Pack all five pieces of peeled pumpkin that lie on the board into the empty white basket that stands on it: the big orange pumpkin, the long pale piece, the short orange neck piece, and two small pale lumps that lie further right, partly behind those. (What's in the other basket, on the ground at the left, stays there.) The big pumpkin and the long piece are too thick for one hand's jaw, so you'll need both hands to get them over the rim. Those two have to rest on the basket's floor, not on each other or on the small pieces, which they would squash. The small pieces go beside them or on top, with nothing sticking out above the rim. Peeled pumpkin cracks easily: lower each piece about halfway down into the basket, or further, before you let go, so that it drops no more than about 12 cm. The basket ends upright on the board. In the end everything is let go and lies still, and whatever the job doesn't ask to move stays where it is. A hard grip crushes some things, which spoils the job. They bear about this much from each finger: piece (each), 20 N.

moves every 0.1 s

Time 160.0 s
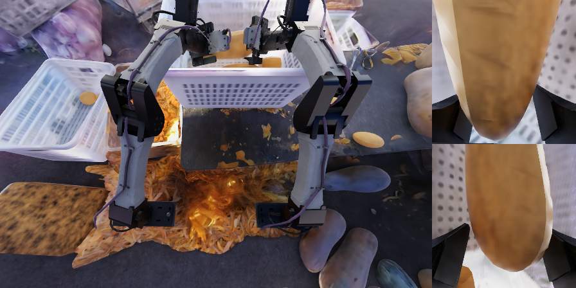C571 R532605393421542545498425566087 L487610394541567562511564424072

R496513490489500505500 L498480513510500501500
R496512492491499504500 L499480513509500500500
R496511493493498503500 L499480512509500500500
R496510494495498502500 L500480511508500499500
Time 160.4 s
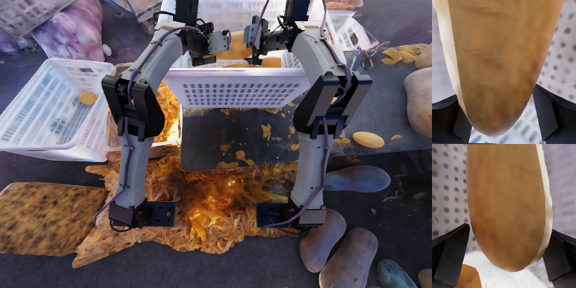C571 R532605392420542544501429570087 L486611395540566563510565425073

R496509494496497502500 L500480509508500499500
R498510497498498500500 L501480507506500498500
R506530507502501492500 L506476503504501494504
R512577513494505488500 L511483495500502494504
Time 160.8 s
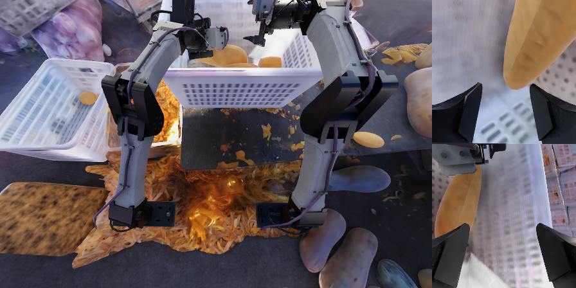C571 R527580387412527540505423563087 L483604402536557574510576436064

R514606516487507486500 L512497486494503495500
R500500500500500500500 L500500500500500500504
R500500500500500500500 L500500500500500500504
R500493500 L498502499
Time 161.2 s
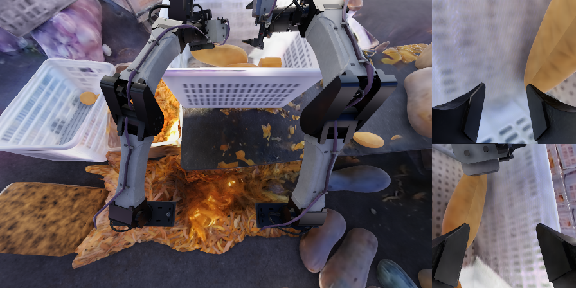C571 R526581385411526537505425565087 L484598405539549578512581443056

R504501505503502497500 L497509495495499501504
R505511509502504496500 L496514492493499502500
R506517512501505495500 L496516491492499502504
R507517512501505495500 L496518491492499502504
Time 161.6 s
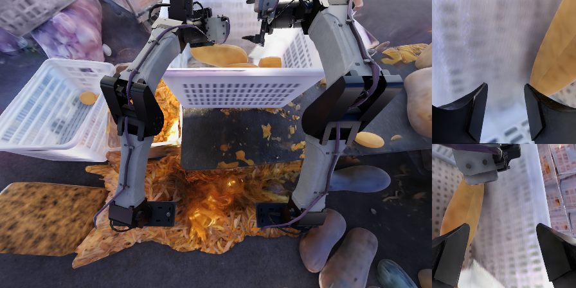C571 R525578384410524536505424565087 L485596406539547579512583445049

R507517512501505495500 L496518490491499502500
R507517512501505495500 L496518490491499502504
R507517512501505495500 L496518490491499503504
R506516510500504496500 L496517491492499502504
